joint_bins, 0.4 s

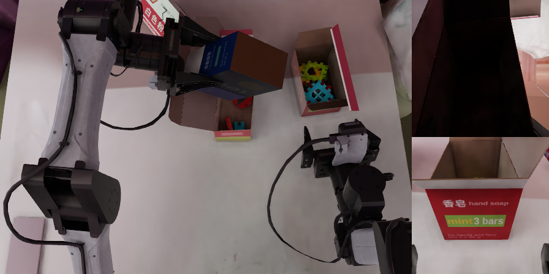R joints 6 109 19 71 -3 -1, 391 -180 55, 93 15 -33, 16 -99 0, 98. L joints -4 138 139 -93 77 -85, 443 40 263, -7 -97 -21, 100 -8 4, 65. Camera 160 -14 873, 25 10 -96, 4 -99 -10

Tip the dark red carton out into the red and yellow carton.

129 136 133 135 129 128 255 129 124 126 132 124 130 155
